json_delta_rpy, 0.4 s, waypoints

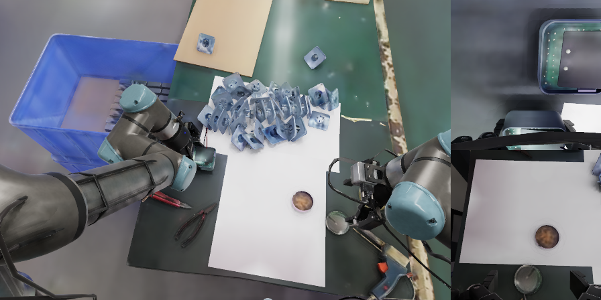R 392 -299 171, -2 26 -97, 100 2 -1, 87. L 520 99 29, 0 -42 -91, 100 0 0, 69. Camera 126 -41 902, 44 7 -89, 15 -99 0

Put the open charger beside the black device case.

{"right": {"position": {"x": -6.2, "y": -34.5, "z": -145.8}, "rotation": {"roll": -15.1, "pitch": -0.8, "yaw": -0.6}, "grip": 1.00}, "left": {"grip": 0.33}}
